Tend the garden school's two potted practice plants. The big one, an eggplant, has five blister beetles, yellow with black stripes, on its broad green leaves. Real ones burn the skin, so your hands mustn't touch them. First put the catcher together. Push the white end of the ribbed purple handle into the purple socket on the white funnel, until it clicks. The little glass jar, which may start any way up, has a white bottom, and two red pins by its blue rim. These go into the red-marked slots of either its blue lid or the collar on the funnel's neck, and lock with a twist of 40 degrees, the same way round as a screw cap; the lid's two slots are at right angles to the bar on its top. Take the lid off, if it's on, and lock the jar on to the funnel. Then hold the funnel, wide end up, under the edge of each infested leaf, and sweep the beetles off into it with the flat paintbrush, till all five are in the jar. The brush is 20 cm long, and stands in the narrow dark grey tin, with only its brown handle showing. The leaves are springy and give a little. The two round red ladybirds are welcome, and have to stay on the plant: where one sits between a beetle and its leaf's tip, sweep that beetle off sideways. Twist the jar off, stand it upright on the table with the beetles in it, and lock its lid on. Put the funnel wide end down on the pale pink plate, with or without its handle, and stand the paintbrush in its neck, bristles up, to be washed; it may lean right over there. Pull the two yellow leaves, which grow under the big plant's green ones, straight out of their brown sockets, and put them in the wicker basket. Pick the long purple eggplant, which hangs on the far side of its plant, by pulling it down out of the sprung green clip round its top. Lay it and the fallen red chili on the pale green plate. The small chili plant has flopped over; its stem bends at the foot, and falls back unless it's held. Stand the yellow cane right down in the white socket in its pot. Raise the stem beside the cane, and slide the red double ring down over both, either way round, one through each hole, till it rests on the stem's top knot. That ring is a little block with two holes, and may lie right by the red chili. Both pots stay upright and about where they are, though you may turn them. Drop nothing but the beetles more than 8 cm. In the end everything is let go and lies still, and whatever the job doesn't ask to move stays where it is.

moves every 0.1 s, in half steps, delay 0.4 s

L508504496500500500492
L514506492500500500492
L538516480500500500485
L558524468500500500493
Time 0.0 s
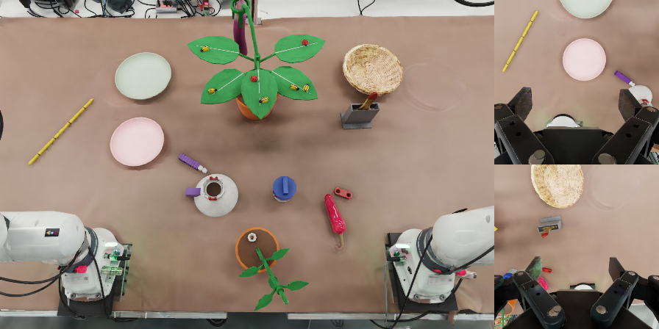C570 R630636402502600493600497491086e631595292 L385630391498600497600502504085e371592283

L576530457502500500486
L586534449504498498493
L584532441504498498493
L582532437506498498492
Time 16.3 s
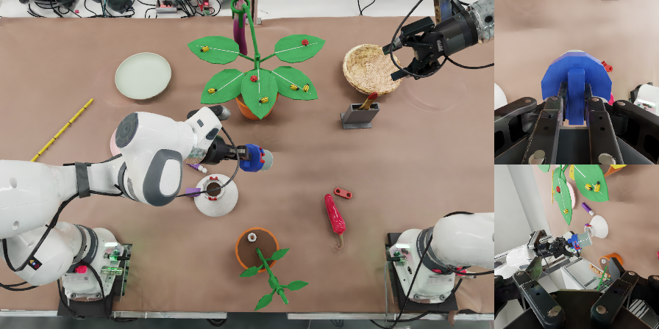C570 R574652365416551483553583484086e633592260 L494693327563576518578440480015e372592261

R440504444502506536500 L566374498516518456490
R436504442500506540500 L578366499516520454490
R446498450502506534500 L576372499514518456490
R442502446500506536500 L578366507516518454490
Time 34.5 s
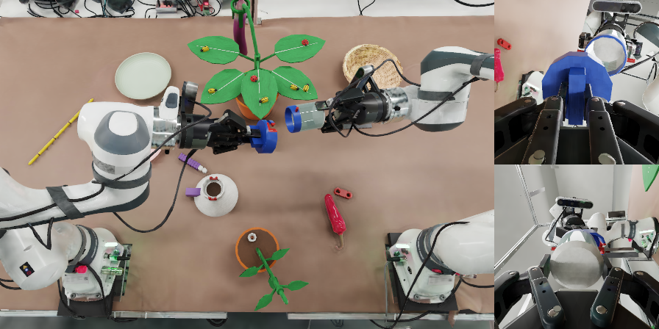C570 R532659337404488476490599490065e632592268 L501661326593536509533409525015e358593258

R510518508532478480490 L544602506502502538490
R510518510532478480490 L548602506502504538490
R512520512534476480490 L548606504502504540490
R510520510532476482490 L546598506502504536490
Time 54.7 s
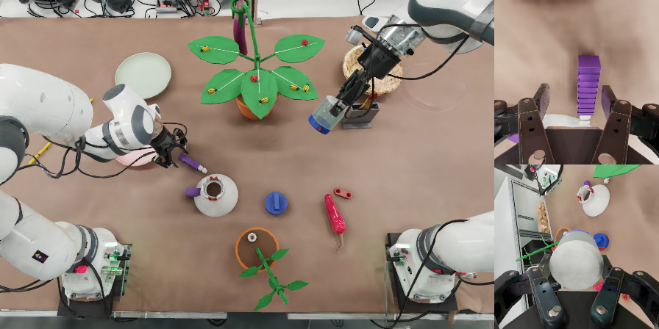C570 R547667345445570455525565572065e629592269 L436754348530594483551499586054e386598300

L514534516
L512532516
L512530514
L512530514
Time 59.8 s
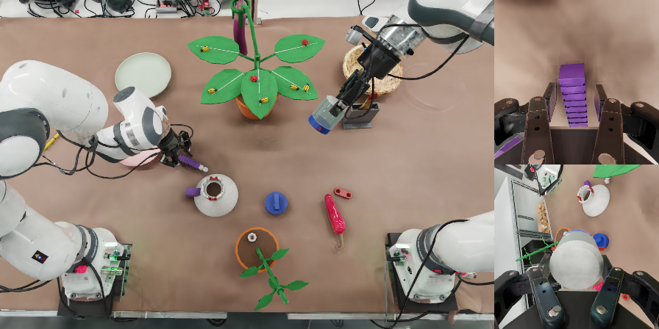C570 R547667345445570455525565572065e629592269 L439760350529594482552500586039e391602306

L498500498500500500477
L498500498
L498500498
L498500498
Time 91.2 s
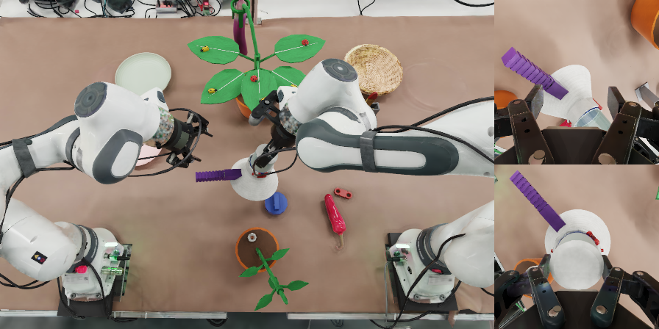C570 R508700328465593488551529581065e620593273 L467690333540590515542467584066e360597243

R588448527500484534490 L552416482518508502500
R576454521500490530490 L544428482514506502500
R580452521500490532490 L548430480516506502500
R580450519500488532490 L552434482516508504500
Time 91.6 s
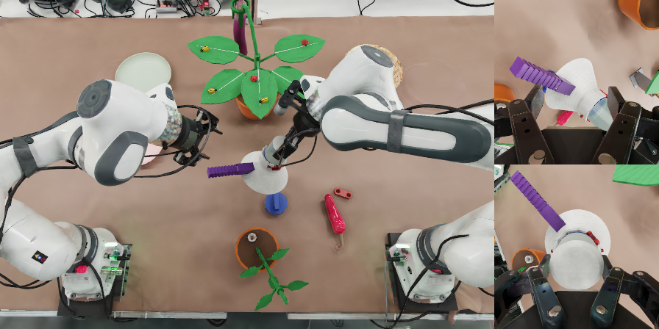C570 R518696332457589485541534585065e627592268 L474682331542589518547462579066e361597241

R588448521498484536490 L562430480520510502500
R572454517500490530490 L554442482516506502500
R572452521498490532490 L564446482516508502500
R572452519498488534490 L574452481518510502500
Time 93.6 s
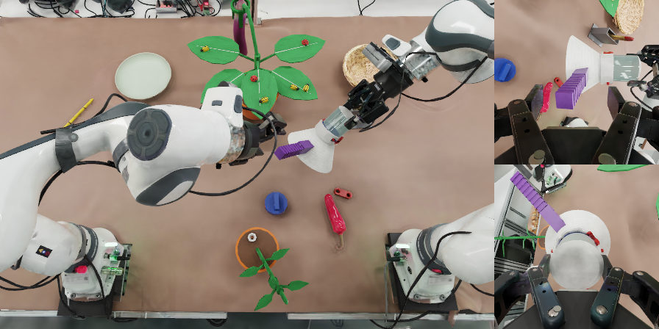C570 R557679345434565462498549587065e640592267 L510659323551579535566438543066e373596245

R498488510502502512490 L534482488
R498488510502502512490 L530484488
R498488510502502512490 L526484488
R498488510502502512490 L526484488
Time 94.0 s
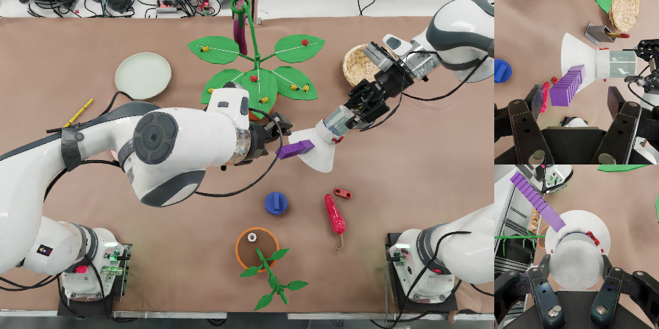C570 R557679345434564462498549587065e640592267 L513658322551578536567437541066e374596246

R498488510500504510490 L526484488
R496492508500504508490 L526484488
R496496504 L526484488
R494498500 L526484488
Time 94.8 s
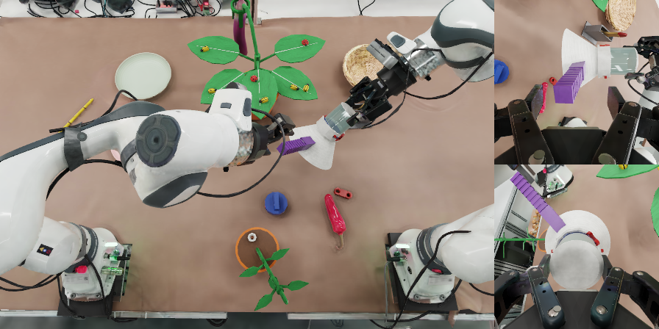C570 R558678347431562463497548588065e640592267 L514657322552577537566436539066e375596246

hold
hold
hold
hold
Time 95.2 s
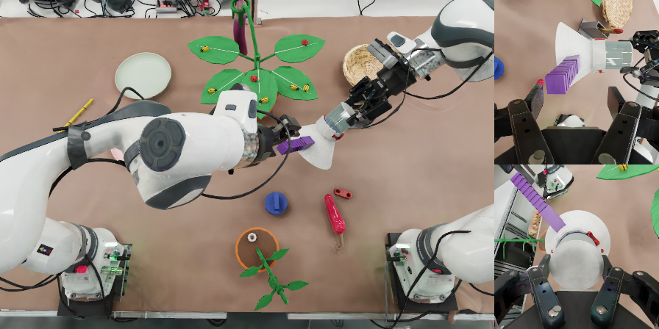C570 R557678347431562463496548588065e640592267 L516656320553576537566435539066e375595247

hold
hold
hold
L498502500500500498505
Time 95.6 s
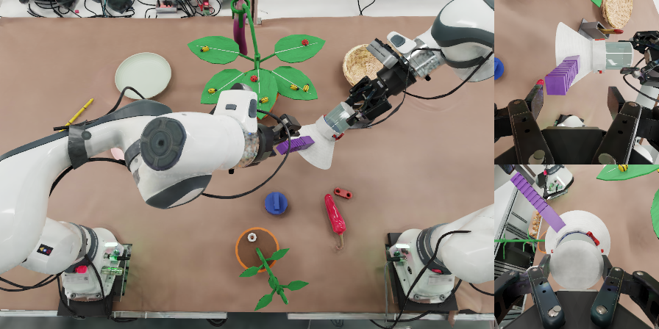C570 R557678347430562463496548587065e640592267 L517656321553576537566436539066e375595248

L496506498500498494505
L492518494502496488508
L484532490504496482500
L482548490504496478500
L480554488504494478500
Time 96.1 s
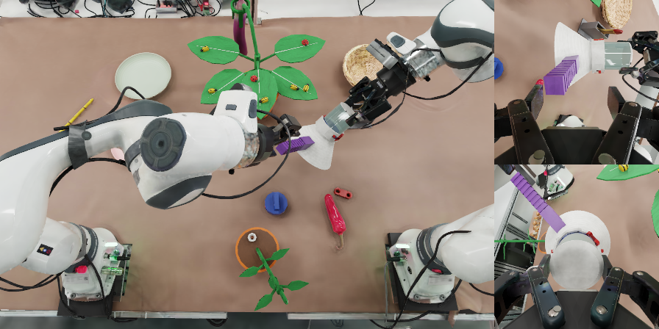C570 R557678347430561463496549587065e640592267 L517655321553576537565435539066e375595247

L488554494502494482500
L498550502500496488500
L508544512500496494500
L512538522
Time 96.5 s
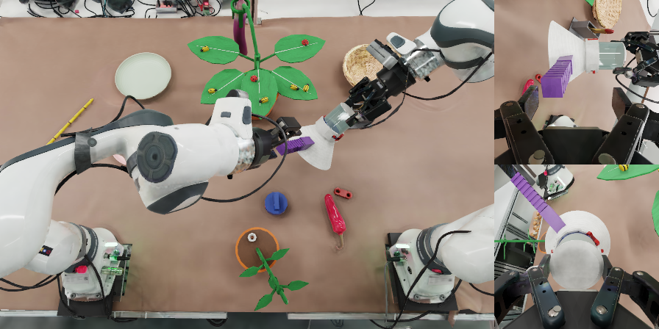C570 R557678347430561463496549587065e640592267 L518658321559570540559429538074e375595247

L514532524
L510522520
L510514516
L510512514
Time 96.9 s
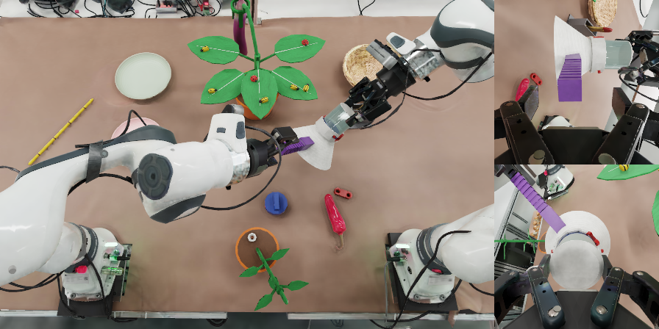C570 R557678347430561463496549587065e640592267 L518664320563566541554425538074e377595247

L510512512
L510514512
L506512510
L506512510
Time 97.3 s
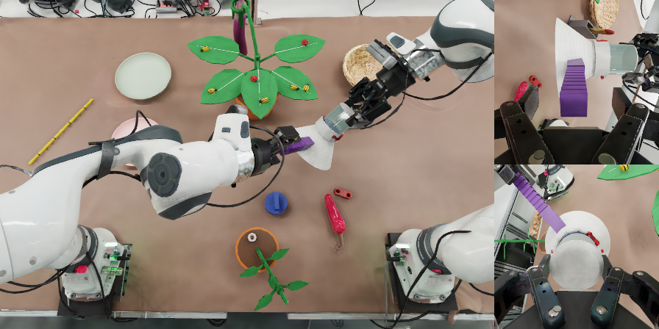C570 R557678347430561463496549587065e640592267 L520668322563566542553425539074e381595249

L506512510
L504510510
L500508508
L498506508
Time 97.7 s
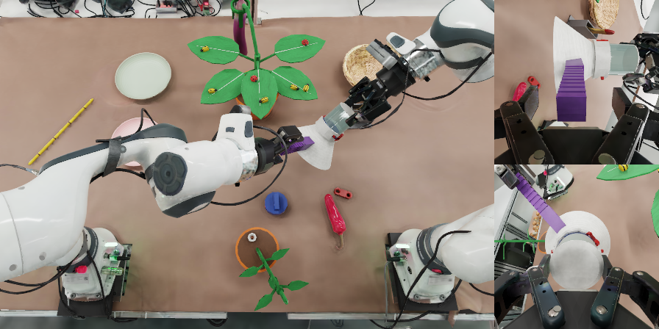C570 R557678347430561463496548587065e640592267 L522669323563566542553424539074e383595251

L496504506
L496504506
L496504506
L496506506
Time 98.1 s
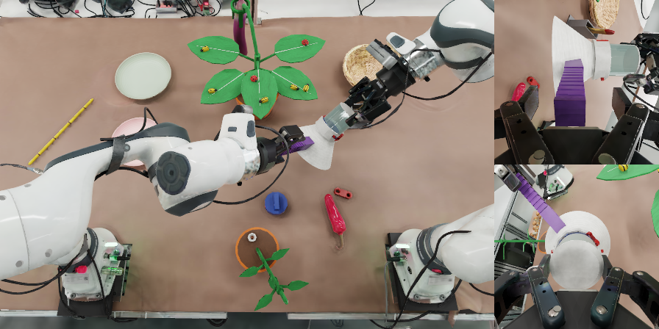C570 R557678347430561463496548587065e640592267 L523670324563565542553424539074e385595252

L496506506
L496506506500500500460
L496506504500500500460
L496506504500500500460
L496506504500500502460
L494508504500500502460
L494508504500500502467
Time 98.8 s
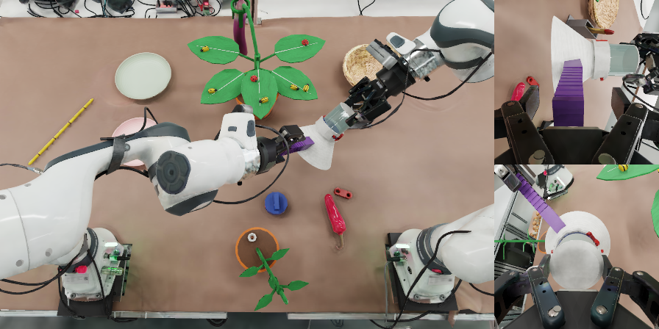C570 R557678347430561463496548587065e640592267 L523670324563565542553424539065e385595252

L494506506500500502477
L494506506500500502477
L494506506500500502477
L494506506
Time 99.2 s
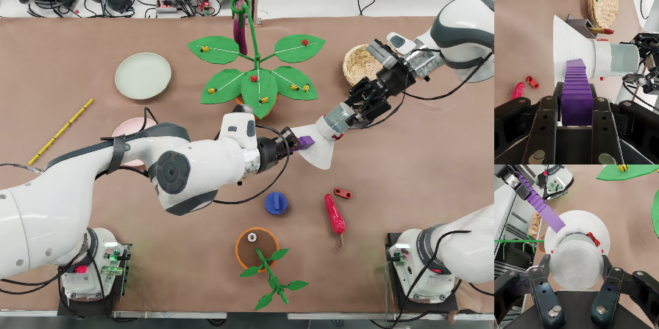C570 R557678347430561463497548588065e640592267 L523670324563565542553424539023e385595252

L494506506
L494506506
L494504506
L494504504
L496502504
L496502504
L496502504
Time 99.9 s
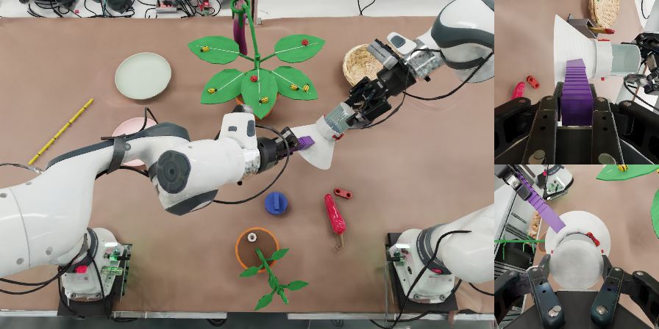C570 R557678347430561464497548588065e640592267 L523670324563566541553425539023e385595252

L496502504
L496502504
L496502504
L496500502
L496500502
L496500502
L496500502
L496500502
L496500502
L496500502
R500498500500498500514
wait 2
R500500500500500500496
R502502504500500500488 L502494496
R504504506498500498488 L504492494
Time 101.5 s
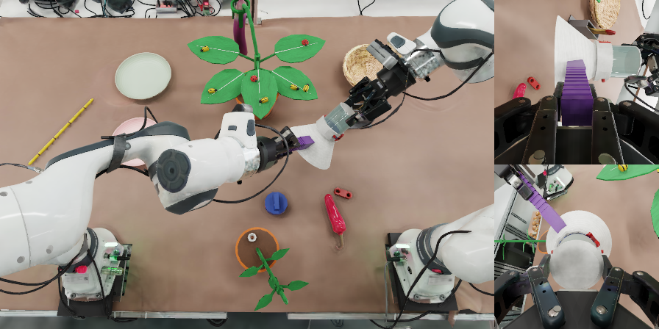C570 R557678347430561463497548588067e640592267 L523671324563566542553425539023e385595253

R504504504 L504492498
R504504504 L504492498
R504504506 L504492498
R504504506 L504492498
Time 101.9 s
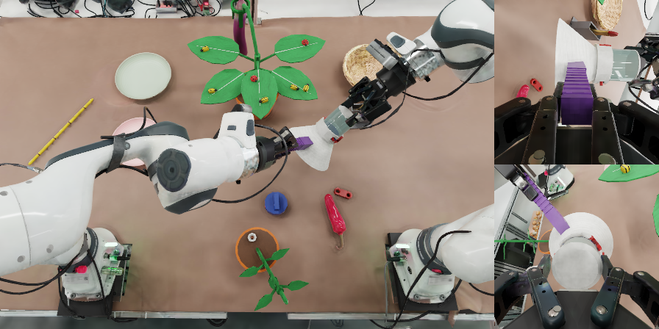C570 R556677346430561463496548588066e640592266 L522672325562567542554425539023e385595253

R504504506 L504492498
R504504506 L504492498
R504504506 L504492498
R504504506498500498514 L504492498
R504506506498500498514 L504492498
R504506504498500498514 L504492498
R504506506 L502494498
R504506508 L502496498
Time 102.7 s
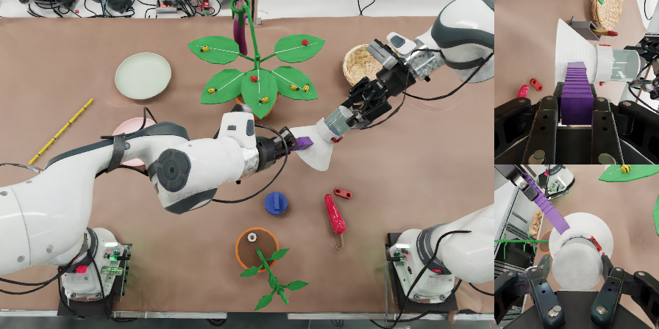C570 R556677346430561463496548588067e640592266 L522672325562567542554425539023e385595253

R504506508 L502496498
R504506508 L502496498
R504506508 L502496498
R504506508 L502496498
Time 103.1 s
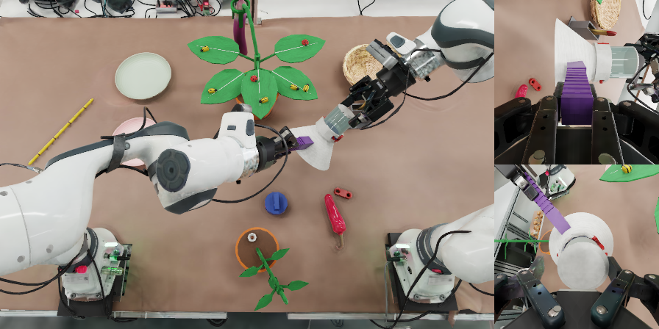C570 R556677346430561463496548587081e640592266 L522671325562566542554425538023e385595253

R504508508 L502496498
R502508506 L502496498
R502508506500500498505
R500508504500500498505
R500508504500500498505
R500508504
R500508504
R500508504
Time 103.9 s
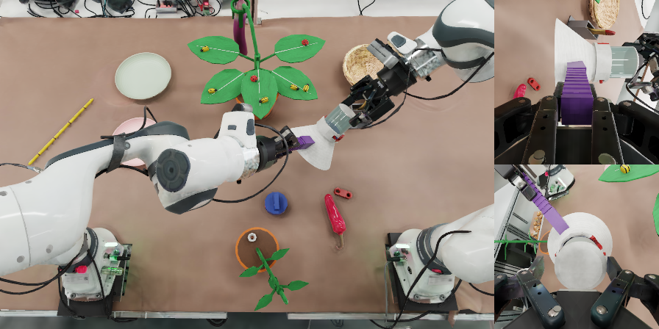C570 R557677346430561463496548587083e640592266 L523671325563566542553425538023e385595253

R500508504
R500506504
R500506504
R500504504
R500502504
hold
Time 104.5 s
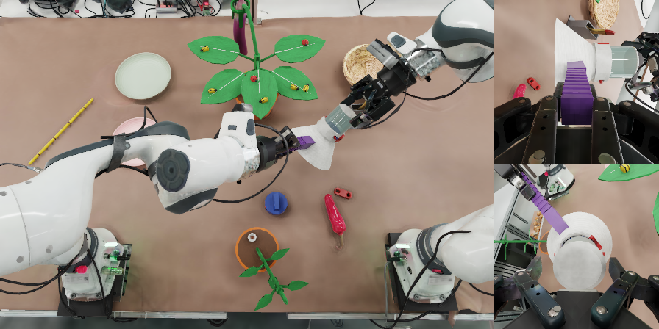C570 R557677346430561463496549587086e640592266 L523670325563566542553425538023e385595253

R504496506
R508494506
R520484512
R534476516
R550464522
R562454526
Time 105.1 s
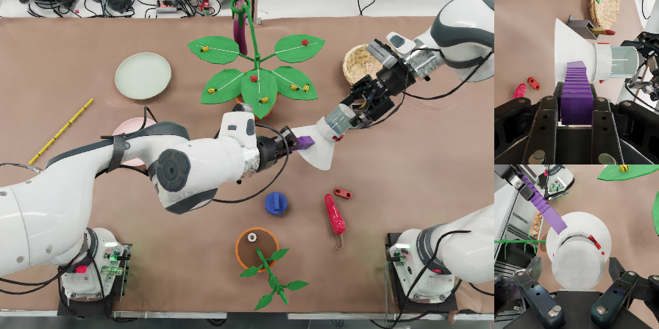C570 R557678347430561463496549587086e640592267 L523671325563566542553425539023e385595253

R566458532496502492493
R566466534494506486493
R558486538488510476488
R550502540484512470495
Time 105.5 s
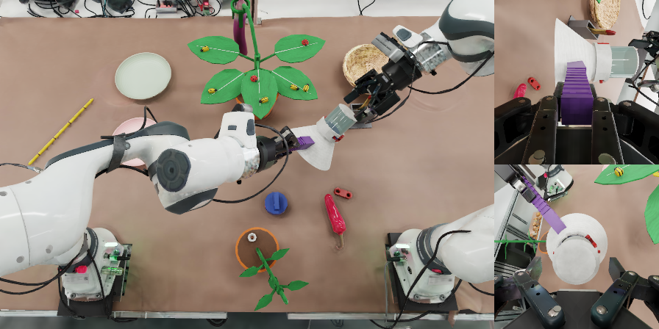C570 R560674350430561464497548588086e641592267 L523671325563566542553425539023e385595253

R544518542480516462491
R540528546478518458500
R538532546476520456491
R538532546476520456500
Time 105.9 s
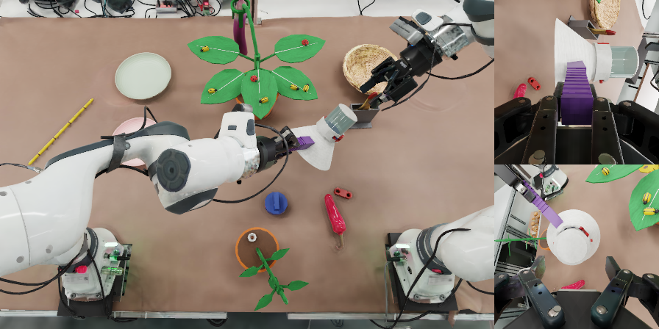C570 R569669355432564465504551586076e641592268 L523671325563566542553425539023e385595253

R538534546476520456500
R540536548476520456500
R538540550476522456500
R538544550476522456500
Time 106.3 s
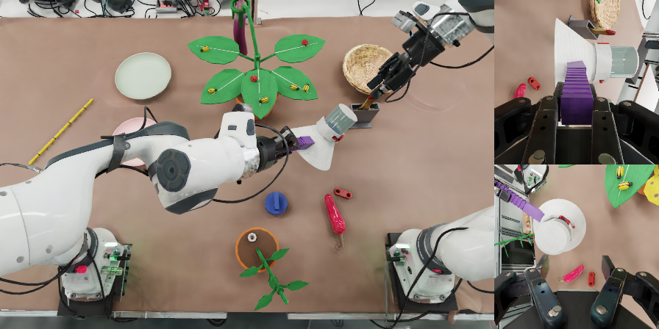C570 R575672362441573465524557579067e638592273 L523671325563566542553425539023e385595253

R536550552476522454500
R536554552474520454500
R536556552474520456500
R536556554474520456500
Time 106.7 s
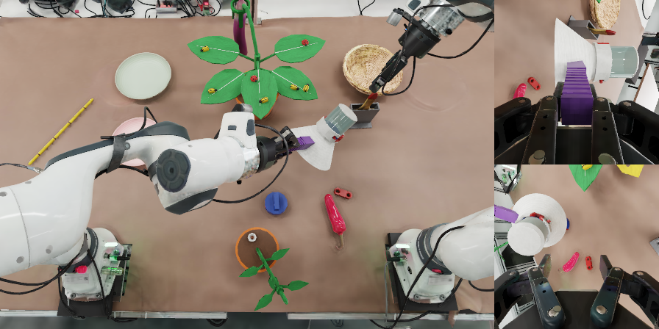C570 R579677368451579463543558569065e634593280 L523671325563566542553425539023e385595253

R536556556476522456500
R536556556476522456500
R534552552476522456500
R534552550476522456500
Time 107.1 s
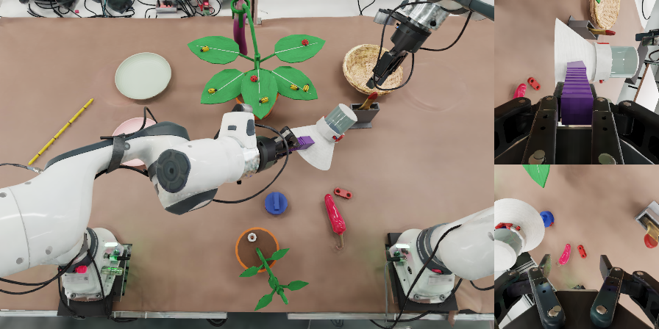C570 R584685375464584458563554555065e628595291 L523670325563566542553425539023e385595252

R534550548476522456500
R536548546476522456500
R536548544476522456500
R536546544476520456500
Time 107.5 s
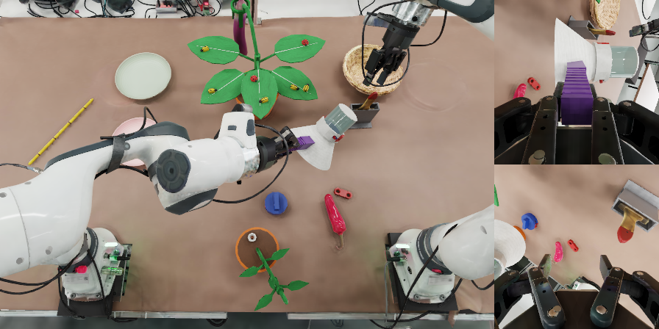C570 R589695384478585451582543538065e621601306 L523671325563566542553425539023e385595252

R528532534482514468500
R526526532484512472500
R524520528486512474500
R524514524488512476500
